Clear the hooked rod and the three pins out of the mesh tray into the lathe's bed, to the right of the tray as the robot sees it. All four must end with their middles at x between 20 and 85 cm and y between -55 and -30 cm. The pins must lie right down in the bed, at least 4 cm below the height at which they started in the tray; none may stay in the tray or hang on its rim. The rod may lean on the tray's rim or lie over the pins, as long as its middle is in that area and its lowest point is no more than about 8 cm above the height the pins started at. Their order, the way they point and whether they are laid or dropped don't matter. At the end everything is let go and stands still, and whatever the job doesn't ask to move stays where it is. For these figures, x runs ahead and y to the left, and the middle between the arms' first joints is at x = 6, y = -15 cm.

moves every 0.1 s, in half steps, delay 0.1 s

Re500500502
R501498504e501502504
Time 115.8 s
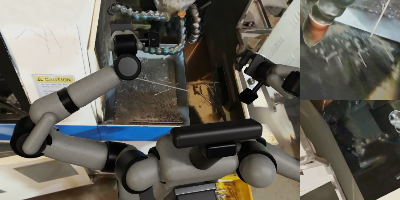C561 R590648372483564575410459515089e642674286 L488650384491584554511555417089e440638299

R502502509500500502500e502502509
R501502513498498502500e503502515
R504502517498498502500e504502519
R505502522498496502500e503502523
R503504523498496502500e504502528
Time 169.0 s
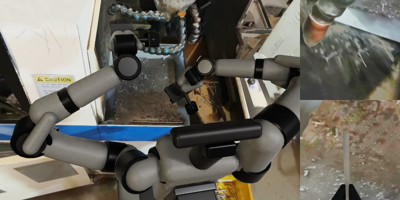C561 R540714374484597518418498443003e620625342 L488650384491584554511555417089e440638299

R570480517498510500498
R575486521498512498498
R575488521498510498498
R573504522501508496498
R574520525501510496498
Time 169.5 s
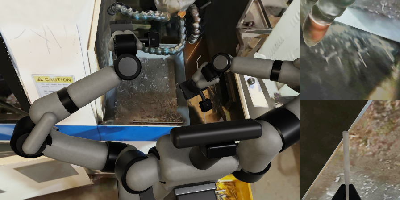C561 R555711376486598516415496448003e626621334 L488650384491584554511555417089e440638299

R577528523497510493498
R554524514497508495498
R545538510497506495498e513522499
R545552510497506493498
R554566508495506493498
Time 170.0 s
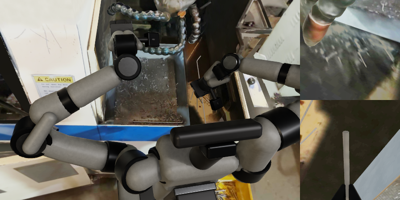C561 R568716380490598516412499452003e630622331 L488650384491584554511555417089e440638299

R539544509497506495498
R530550505497506493498
R525562506498504491498
R532580505496504491498
R522556501495504493498
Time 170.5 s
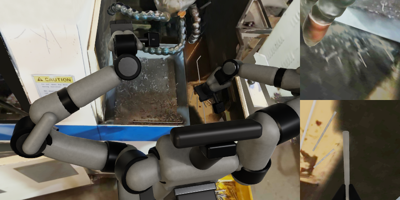C561 R576729382496599513410502456003e630628333 L488650384491584554511555417089e440638299

R514554503497504493498
R511568505498502491498
R512580509498502489498
R510558502497502493498
R503552503499502494498e492544517
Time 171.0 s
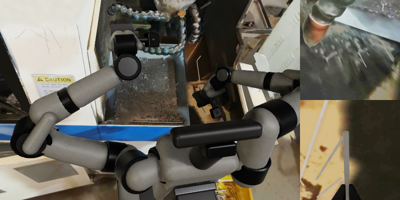C561 R579744382501600509410505458003e628637339 L488650384491584554511555417089e440638299

R503554507500502492498e490548518
R503558505498502491498
R500548498497500493498
R503536503499500494498
R505528505501502494498
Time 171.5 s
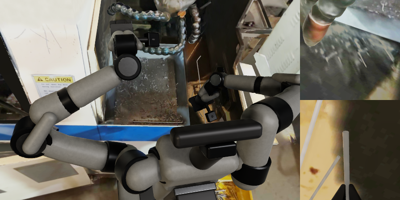C561 R578755382505600507409508458003e625646343 L488650384491584554511555417089e440638299

R505524507501502494498
R503522507
R503520507
R505520507501500494498
R505520507
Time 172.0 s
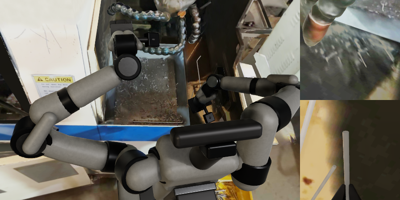C561 R578759382507600507410509458003e623649345 L488650384491584554511555417089e440638299

R503518507
R505512505501502496526
R507508504501502496526
R507504506502500498519
R505504503
